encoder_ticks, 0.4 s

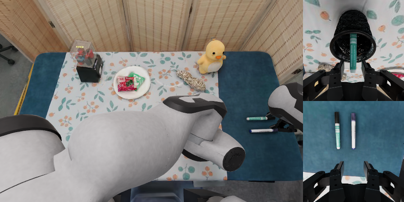R joints -35 -15 7 -152 3 137 11, 360 -445 187, 0 0 -100, -100 -6 0, 40. L joints -14 12 -41 -136 68 137 11, 364 -132 130, 55 14 -83, -25 97 0, 36. Camera 141 24 861, 40 2 -92, 3 -100 -1
1648,1880,2129,324,2079,3604,2173,40,1887,2185,1587,496,2826,3608,2173,36

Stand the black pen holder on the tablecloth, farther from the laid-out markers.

1648,1880,2129,324,2079,3604,2173,40,1915,2172,1570,500,2712,3641,2279,36
